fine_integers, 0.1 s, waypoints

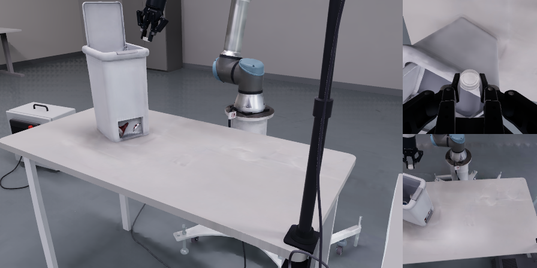R 497 -21 367, 33 -3 -94, -53 82 -21, 28. Camera 993 1314 536, -45 -81 -38, -87 48 0
49698,-2119,36708,-8339,26948,-1839,2834

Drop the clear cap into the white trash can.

53958,-970,38160,-8680,28031,-1298,31
